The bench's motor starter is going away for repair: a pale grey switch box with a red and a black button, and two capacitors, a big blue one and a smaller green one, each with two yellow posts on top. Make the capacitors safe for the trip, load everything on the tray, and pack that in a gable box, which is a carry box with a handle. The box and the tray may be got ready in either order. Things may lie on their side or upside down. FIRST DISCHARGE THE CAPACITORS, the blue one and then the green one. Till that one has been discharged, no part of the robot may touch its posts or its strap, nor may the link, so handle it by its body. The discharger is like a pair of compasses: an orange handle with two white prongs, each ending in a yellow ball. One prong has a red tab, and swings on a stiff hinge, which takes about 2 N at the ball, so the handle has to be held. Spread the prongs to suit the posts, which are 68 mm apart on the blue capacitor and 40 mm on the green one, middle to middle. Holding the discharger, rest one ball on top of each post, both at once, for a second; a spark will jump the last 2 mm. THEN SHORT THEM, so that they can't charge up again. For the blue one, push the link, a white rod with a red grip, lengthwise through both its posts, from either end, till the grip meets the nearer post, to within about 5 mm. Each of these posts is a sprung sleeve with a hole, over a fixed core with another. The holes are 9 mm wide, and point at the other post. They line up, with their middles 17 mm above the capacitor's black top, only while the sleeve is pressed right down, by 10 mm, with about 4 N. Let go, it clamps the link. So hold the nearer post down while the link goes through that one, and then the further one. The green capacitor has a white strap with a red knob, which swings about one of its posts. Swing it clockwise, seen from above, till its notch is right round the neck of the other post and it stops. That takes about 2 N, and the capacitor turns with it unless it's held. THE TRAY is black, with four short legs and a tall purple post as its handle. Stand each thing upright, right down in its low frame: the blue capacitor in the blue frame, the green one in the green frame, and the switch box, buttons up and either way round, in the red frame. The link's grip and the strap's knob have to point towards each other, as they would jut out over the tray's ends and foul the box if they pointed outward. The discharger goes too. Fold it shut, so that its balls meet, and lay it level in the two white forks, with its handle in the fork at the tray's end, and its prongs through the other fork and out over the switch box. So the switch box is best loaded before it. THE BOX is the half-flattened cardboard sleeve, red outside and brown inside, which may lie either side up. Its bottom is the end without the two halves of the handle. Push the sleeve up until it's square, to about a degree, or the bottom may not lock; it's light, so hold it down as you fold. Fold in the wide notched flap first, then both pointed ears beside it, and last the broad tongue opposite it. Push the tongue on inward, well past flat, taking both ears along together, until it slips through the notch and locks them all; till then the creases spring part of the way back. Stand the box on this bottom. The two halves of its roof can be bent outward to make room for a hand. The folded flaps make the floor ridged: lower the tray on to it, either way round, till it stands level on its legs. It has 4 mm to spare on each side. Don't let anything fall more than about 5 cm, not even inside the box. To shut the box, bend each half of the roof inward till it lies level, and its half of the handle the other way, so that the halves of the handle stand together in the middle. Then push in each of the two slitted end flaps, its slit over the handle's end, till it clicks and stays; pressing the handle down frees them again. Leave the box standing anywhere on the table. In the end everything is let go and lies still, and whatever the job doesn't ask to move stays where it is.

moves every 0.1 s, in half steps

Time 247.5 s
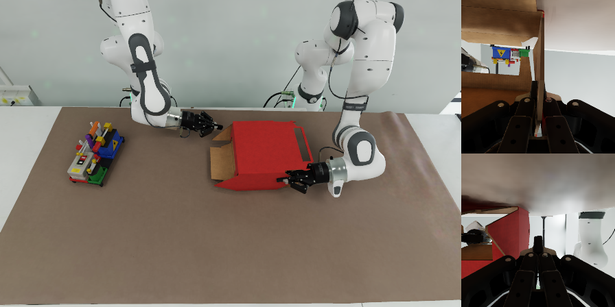C553 R499709442595530506494500600000e412588496 L547704377402520492510508401004e610605467

R511524476 L496506502
R508520478 L496506502
R506516478 L496506504
R506514478 L496506502
